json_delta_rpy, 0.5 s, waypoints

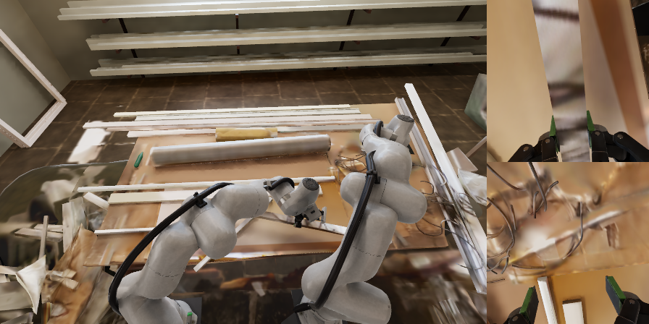R 581 -717 207, 0 1 -100, -100 4 0, 88. L 372 -284 74, 0 1 -100, -96 29 1, 34. Camera -111 -1 1145, 65 -3 -76, -7 -100 -2

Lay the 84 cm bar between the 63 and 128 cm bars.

{"right": {"position": {"x": -0.1, "y": 0.0, "z": -0.1}}, "left": {"position": {"x": 33.1, "y": 184.8, "z": -6.1}, "rotation": {"roll": -0.3, "pitch": 0.0, "yaw": 3.9}, "grip": 0.00}}
